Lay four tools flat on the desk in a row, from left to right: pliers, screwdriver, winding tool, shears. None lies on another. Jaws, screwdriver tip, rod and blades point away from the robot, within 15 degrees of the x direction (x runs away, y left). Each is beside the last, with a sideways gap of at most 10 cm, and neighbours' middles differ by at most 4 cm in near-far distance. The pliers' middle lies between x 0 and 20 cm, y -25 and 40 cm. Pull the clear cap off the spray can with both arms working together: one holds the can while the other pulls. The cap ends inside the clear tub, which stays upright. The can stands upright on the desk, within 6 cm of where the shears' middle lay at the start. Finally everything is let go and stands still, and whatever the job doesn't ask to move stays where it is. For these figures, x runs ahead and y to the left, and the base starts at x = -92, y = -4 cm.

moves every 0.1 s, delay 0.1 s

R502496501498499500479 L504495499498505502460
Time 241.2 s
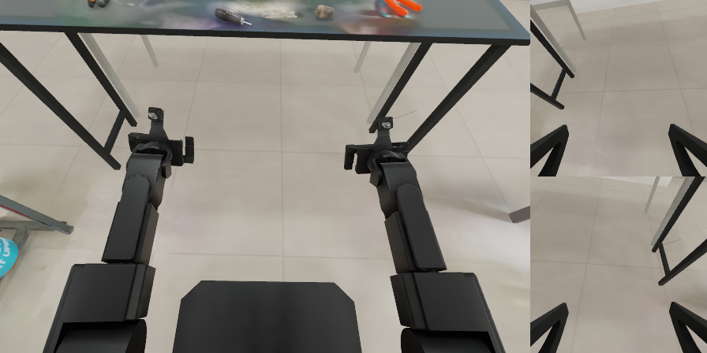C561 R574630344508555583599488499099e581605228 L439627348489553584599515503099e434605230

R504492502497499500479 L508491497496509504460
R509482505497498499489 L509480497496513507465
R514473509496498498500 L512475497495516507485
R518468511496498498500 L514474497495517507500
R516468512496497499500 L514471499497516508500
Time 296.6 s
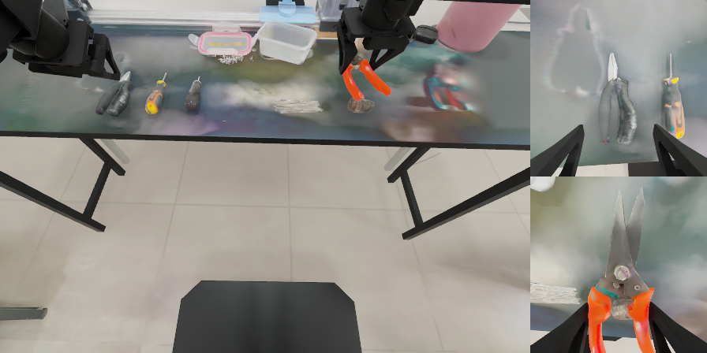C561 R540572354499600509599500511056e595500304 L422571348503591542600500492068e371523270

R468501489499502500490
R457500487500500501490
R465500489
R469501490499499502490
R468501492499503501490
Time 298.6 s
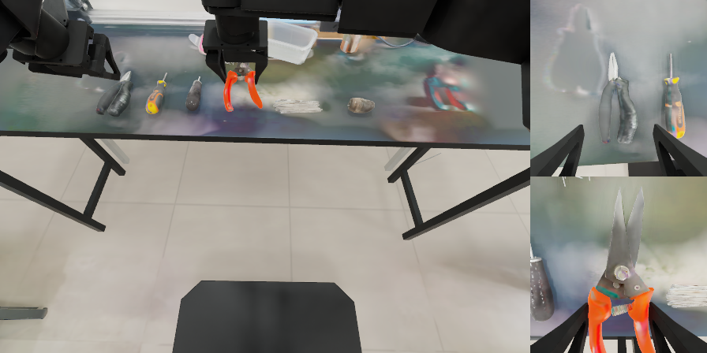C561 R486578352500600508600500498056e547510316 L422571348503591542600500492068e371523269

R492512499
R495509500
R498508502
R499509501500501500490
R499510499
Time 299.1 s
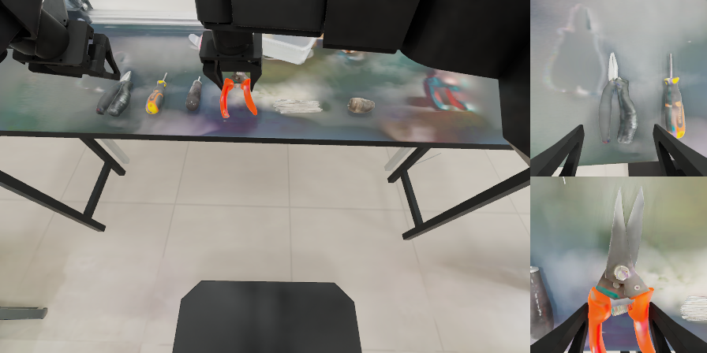C561 R484582352500600508600500498056e544514316 L422571348503591542600500492068e371523269

R498509499
R499509500
R499507500
R500504500
R500503500
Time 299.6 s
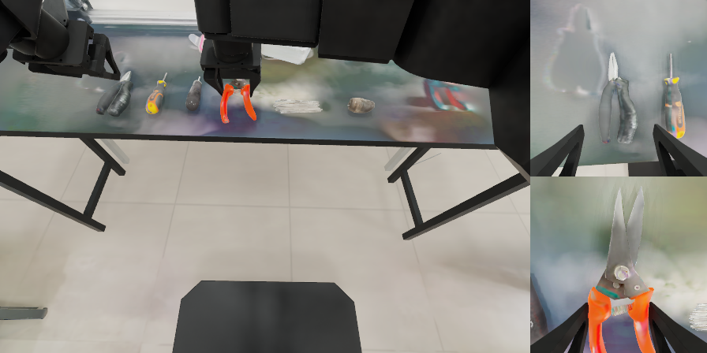C561 R484585352500600508600500498056e544516316 L422571348503591542600500492068e371523269

hold
hold
R499502499
R500502499
hold
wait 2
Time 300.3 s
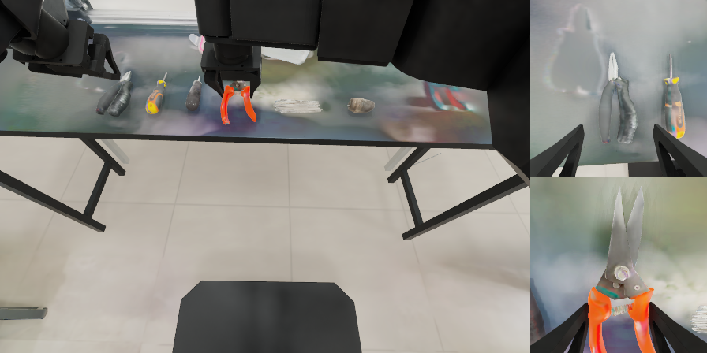C561 R484586351500600508600500498056e544517316 L422571348503591542600500492068e371523269

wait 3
R500500500500500500515 L500500500500500500495
R500500500500501500515 L500500500500500500495
R500500500500501500514
hold
hold
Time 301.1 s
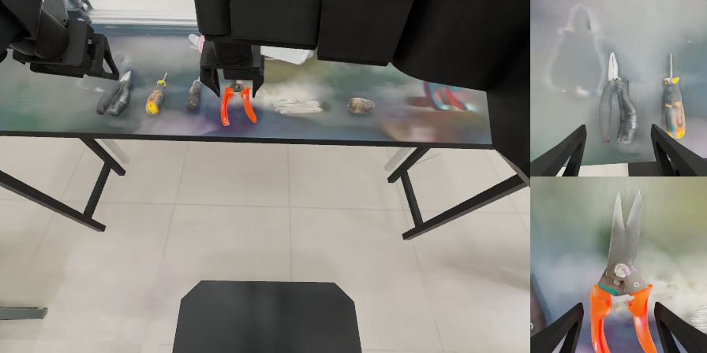C561 R483586352500600508600500498069e544517316 L422571348503591542600500492064e371523269

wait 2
R500487500
R500474500
R503467503502499501500 L510498501501504499500
R506463506505498501500 L520496503502508498500
R515474505506498501500 L532493505503512497500
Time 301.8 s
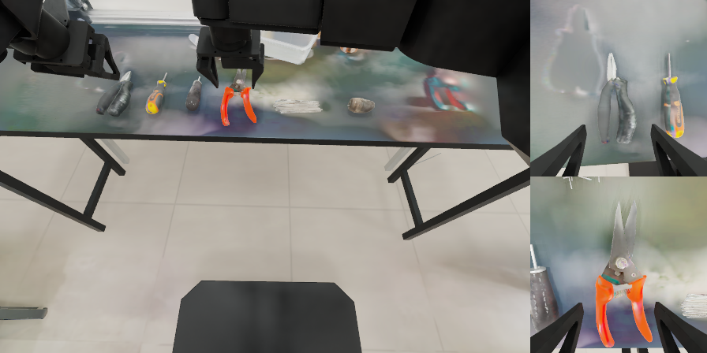C561 R483578352500600510600500498069e545513316 L423571348505590542599500489064e372523270

R526483509507500501500 L541491508503514496500
R524489508505500501500 L534493506502511497500
R526490511508499501500 L532492507503511497500
R531490514512497501500 L534492507503513497500
R530493509508499501500 L530493506502510497500
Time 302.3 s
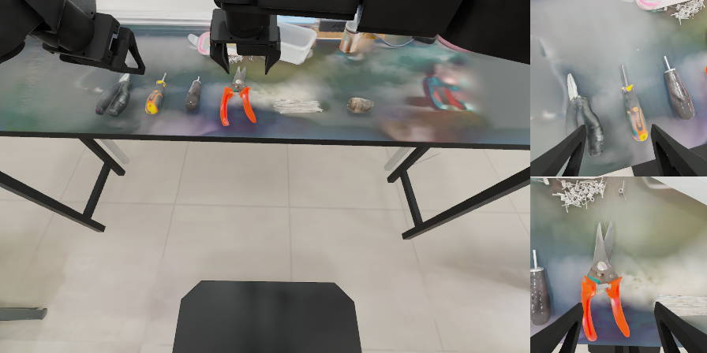C561 R491573355498598522600501502069e554510316 L437568350517588544595497469064e374524274

R533496509508499501500 L526494507502508497500
R531494511511497502500 L527494507502509497500
R538496510510498502500 L530493508502510496500
R541498511511498501500 L528493510503509496500
R539497511512497501500 L526494511503509497500
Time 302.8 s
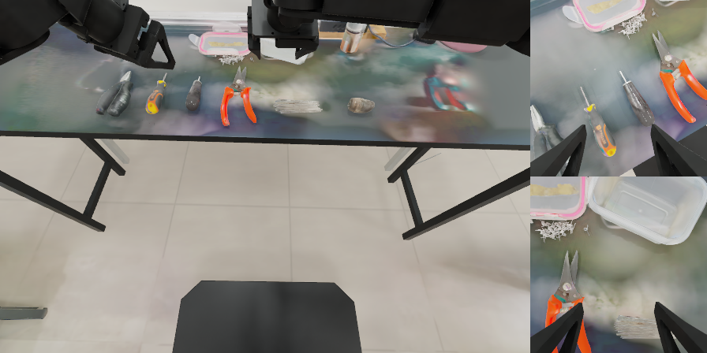C561 R506569362496591541600502505069e571511314 L452565351530585543587494451064e378526280

R537497509511497502500 L526494510502509497500
R539497509510498502500 L528493510502509497500e514509516
R540497510511498502500 L528493510502509497500e515510516
R538496510511499501500e539514483 L527496511502508497500
R536498507509499501500e535514483 L528499510501510497500
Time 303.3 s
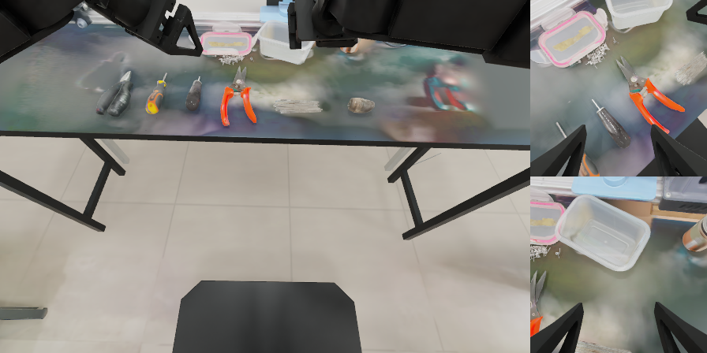C561 R523567369491579561599502512069e589515308 L466560353542581540576493435064e384528286

R530501505507498502500 L532497511502511497500
R524499504506500501500 L524498510501507498500
R524497506506500501500 L526495510502508497500
R521498506507498501500 L530494511502511497500
R523500504505501501500 L525497510501508498500
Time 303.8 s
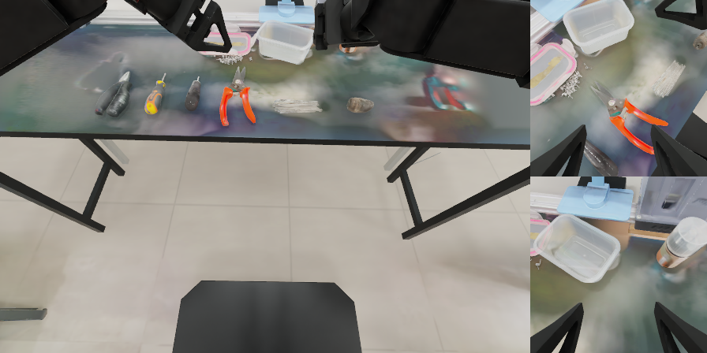C561 R532566372487570571599502517069e600520302 L479558355553578534562493422064e391530293

R523502504505501501500 L526495511501507497500
R521500506507498501500 L529495510502510497500
R522501504504500500500 L526497510501507498500e521506515
R524502506505502500500 L527497510501508498500e523506516
R522501509508500501500 L530496511502511496500
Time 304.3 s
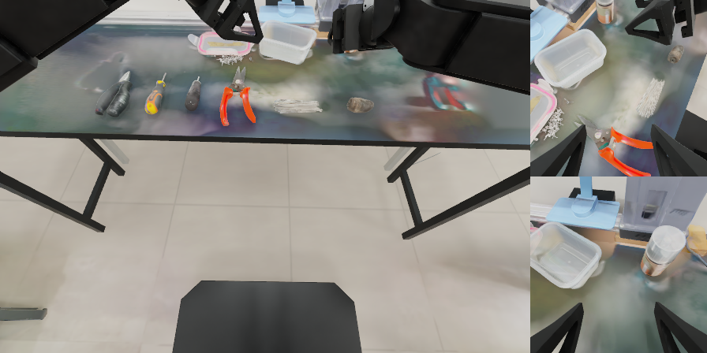C561 R540567375484562577598501519069e607523297 L493555357562574527546494411064e400530301

R522505506504501501500 L523499512501507498500
R526507506504502501500 L524497512501506498500
R525503511507501501500 L530494512502510497500
R525506509504502500500 L526497511501507498500
R526508509504502500500e511511488 L527497511501507498500
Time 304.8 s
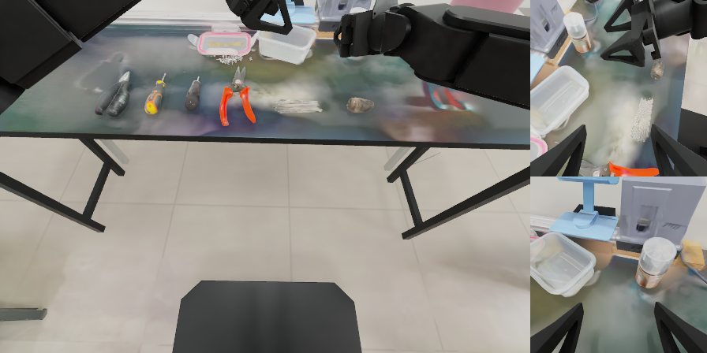C561 R544568377479552583597502524069e612527293 L507552359570569517528495404064e410530307

R525506511507501501500e512512487 L527497510502510498500
R526509509504503501500 L525499512501507499500
R525509508503503500500 L523500510500506500500
R520504508505501500500 L518502509500505500500
R521507507504502500500 L517502510500504500500e523500508
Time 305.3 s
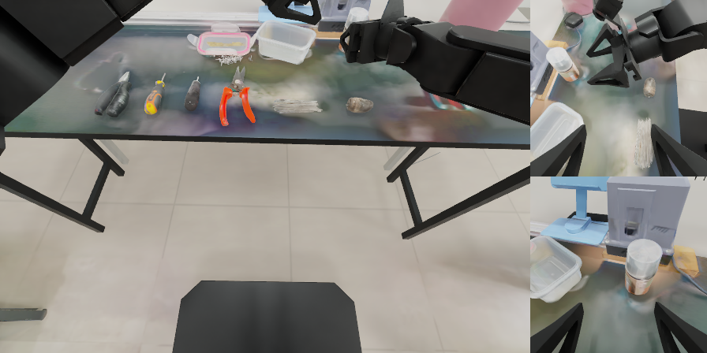C561 R548571380475543587596502527069e614531290 L519549361575566508512498401064e422528312

R521506506502503500500 L515501507500504500500e520501506
R519504506502502499500 L513501507500502499500
R517501505 L506502506
R518503505501503499500 L504501506500500500500
R518505504502502500500 L506500506501501500500
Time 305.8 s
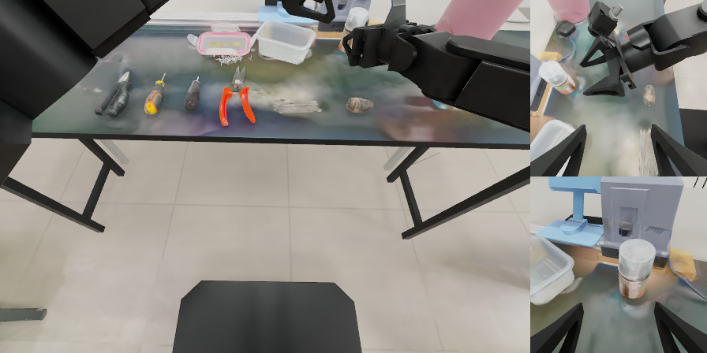C561 R550573382474538589596501528069e615533289 L524549362576565503505499400064e429527315

R518506505503502500500 L510499506501502500500
R520506506503502500500 L511498504500502499500
R519505506502502500500 L510499505500502499500
R519503505501503499500 L506501505
R517501504501503499500 L503501506
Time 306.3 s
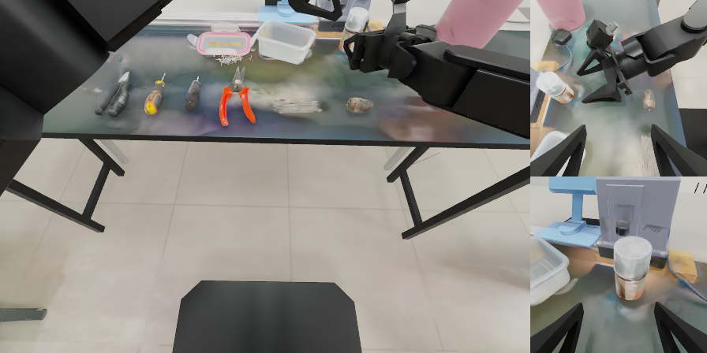C561 R552575384472534590596502529069e615535288 L528548363577564500500500400064e432526316

R515500502 L501501503
R514500502 L501501503
R514500502 L501501502
R514499502 L502501502
R511499502 L502501501
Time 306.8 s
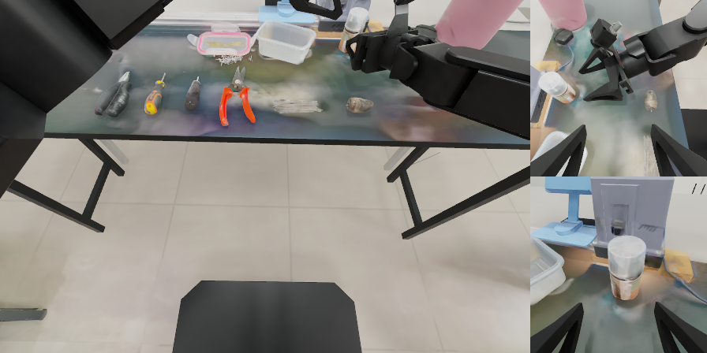C561 R553575384473534590596501528069e615535288 L528548363577564500501500400064e433526316

R505499501
hold
hold
hold
R497503510
R494506520
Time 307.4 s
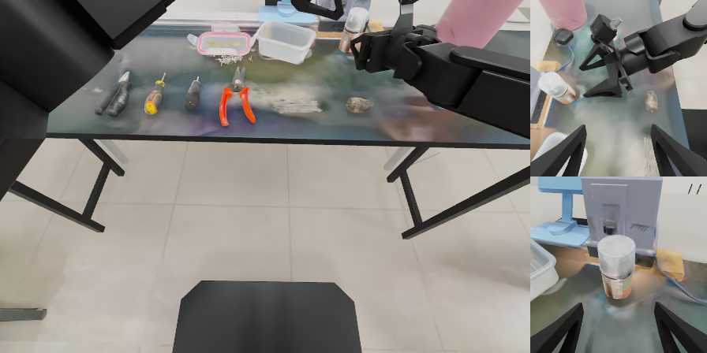C561 R556576384474534591596501527069e616535287 L528548364577564501501499400064e434526316

R494505518
R485505515
R485504515
R487505516
R488502512
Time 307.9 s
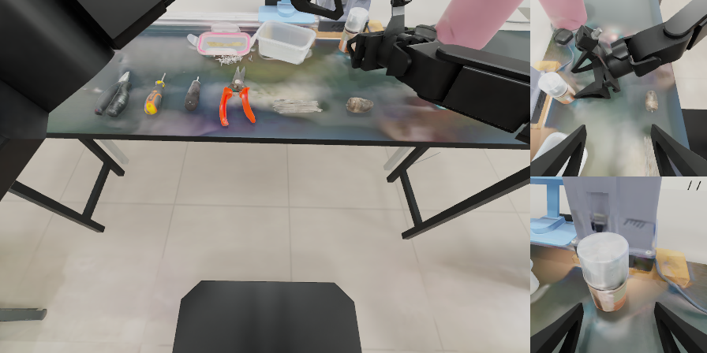C561 R556580392476535591597501526069e611537291 L528548364577564501501500400064e434526316

R488500511
R489499510
R488499510
R487499508
R488499509
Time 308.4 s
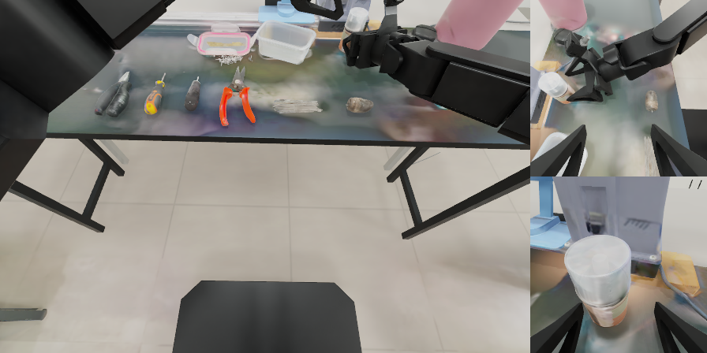C561 R555582396476535591597500525069e607538294 L528548364577564501501500400064e434526316

R487499509
R488498507
R489497504
R489496502
R489496501
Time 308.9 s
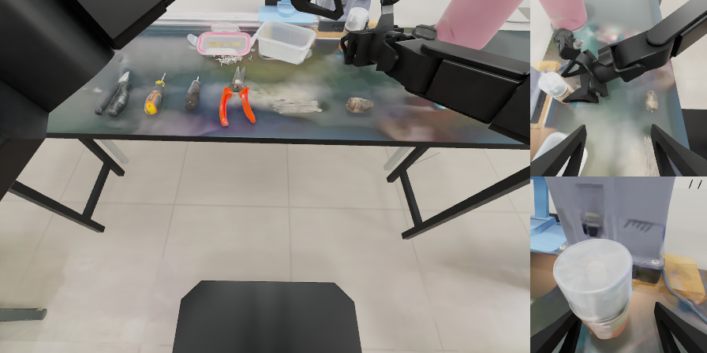C561 R554583398476535591597500525069e605538295 L528548364577564501501500400064e434526316

R489496501
R489496501
R490497501
R494500500
R498501500
hold
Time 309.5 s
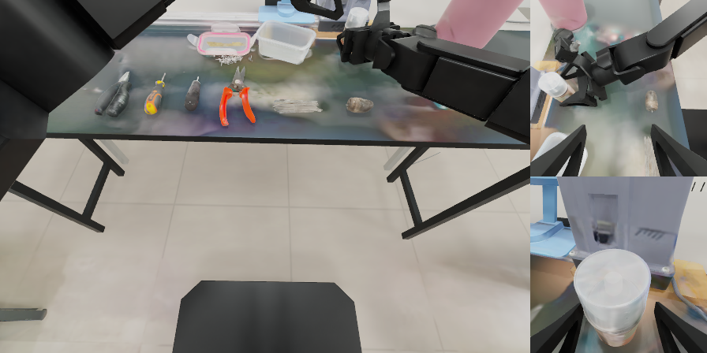C561 R551581399475534591596501527069e605538296 L528548364577564501501500400064e434526316

hold
hold
R500500500500500500460
R500500500500500500460
R500500500500500500460
R500500500500500500460
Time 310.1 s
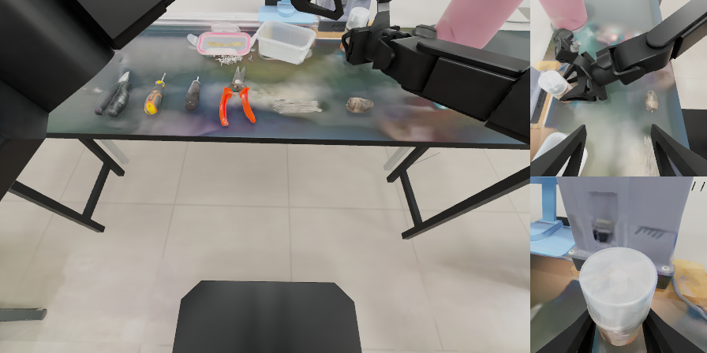C561 R552581399475534591596501527042e605538296 L528548364577564501501500400064e434526316

R500500500500500500460
R500500500500500500460
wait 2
R503492491
R505483482
R504477475500496500490
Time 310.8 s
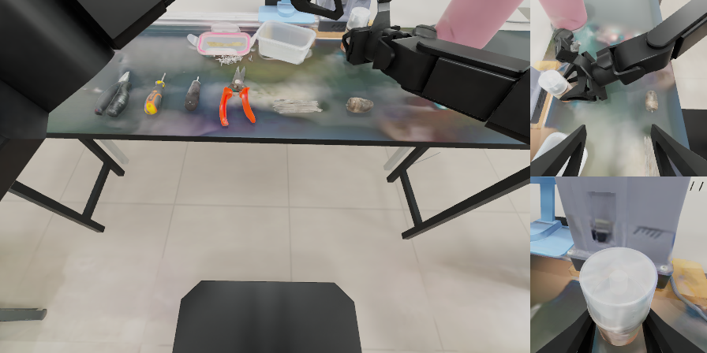C561 R552581398475534591597501526042e605537296 L528548364577564501501500400064e434526316

R506475474501494500490
R505480480501492500490
R499489483501489501490
R497493485501486500490
R498494484500484500490
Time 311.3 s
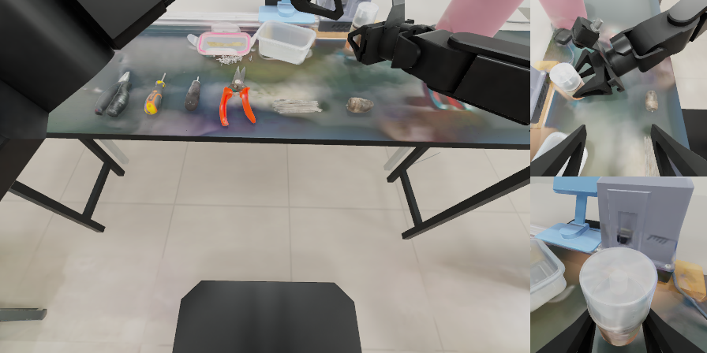C561 R550575388462535585591502541042e614533290 L528548364577564501501500400064e434526316

R503491487501484499490
R505491488502484499490
R509494490501485499490e509496492
R510496490501485498490e507497493
R510494493501486500490
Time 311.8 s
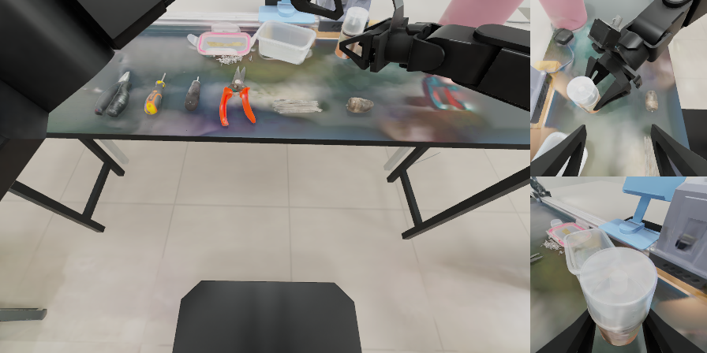C561 R542572378432534565570501572042e617529288 L528548364577564501501500400064e434526316

R509496492500486499490
R507493494501486499490
R503492492502485500490
R499496492501484499490
R495497492500485499490
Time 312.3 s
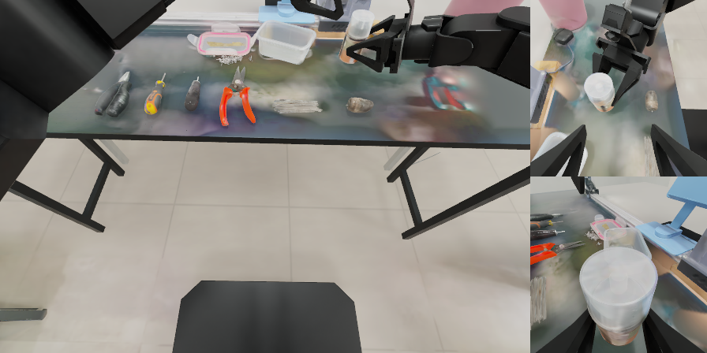C561 R542570370415534541544501590042e616527289 L528548364577564501501500400064e434526316

R497495499501492500490
R500495499501493500490
R500497495501492500490
R498496498501493500490
R496496496500492500490
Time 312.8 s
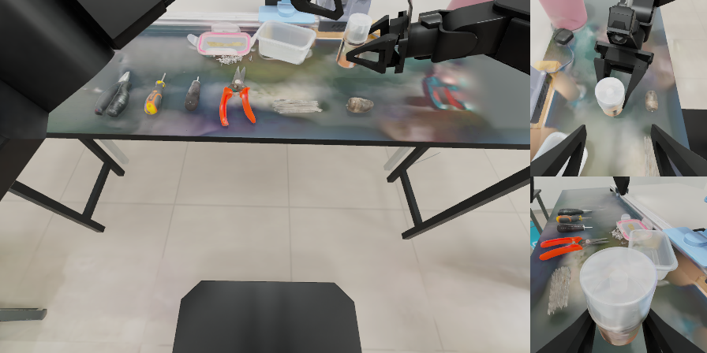C561 R540570366409534524525500597042e611525294 L528548364577564501501500400064e434526316

R497495498501493500490
R497496498501493500490
R499496499500495500490
R500496503
R500496503e501503499
